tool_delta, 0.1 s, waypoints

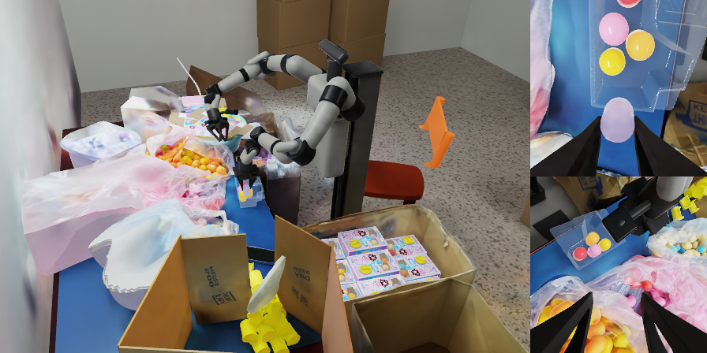R -187 1046 1822, 33 73 -60, -42 -46 -79, 47. L -81 1190 1658, -1 100 -1, 97 1 26, 32. Camera 1296, 0 56 83, 100 0 0

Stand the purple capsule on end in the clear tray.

R499500500500500500501 L502500501500500500493
